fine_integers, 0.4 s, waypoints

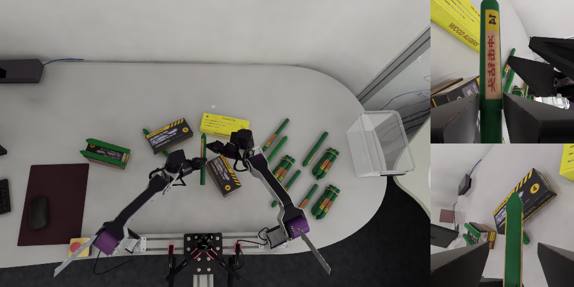R 368 -35 196, 36 75 -55, 2 -60 -80, 48. L 321 -1 171, 47 -71 -52, -4 -61 79, 21. Camera -7 14 1301, 33 -6 -94, -2 -100 5
36810,-3472,19649,-21805,1822,-4159,4775,32072,-57,17092,21621,2263,5656,2089

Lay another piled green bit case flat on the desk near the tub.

37764,-1376,17614,-21885,1798,-4059,4385,32088,-69,17118,21604,2252,5651,0
